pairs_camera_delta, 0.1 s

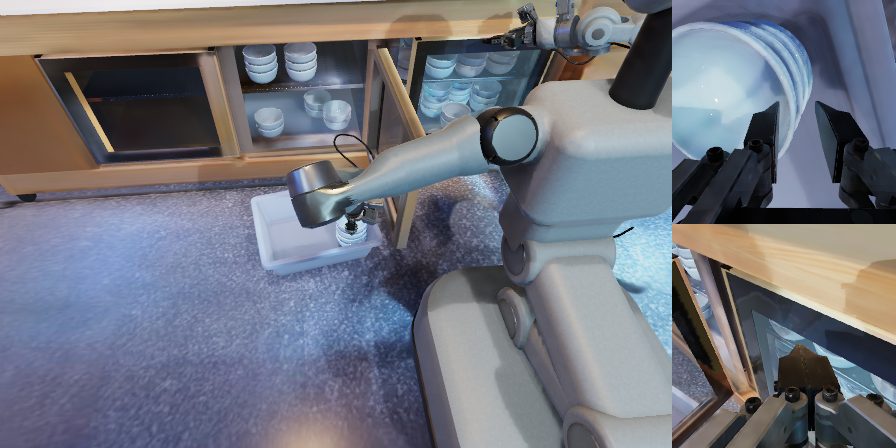R 445 -543 1192, -67 -21 71, 68 -57 47, 0. L 54 22 1348, 3 43 90, -12 90 -42, 24. Camera 1198, 0 -64 -77

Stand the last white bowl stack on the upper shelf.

R: position x=+0 y=+0 z=+0 | L: position x=+0 y=+6 z=+7 rotation rx=-0.2 ry=-0.1 rz=+0.0 grip=+1
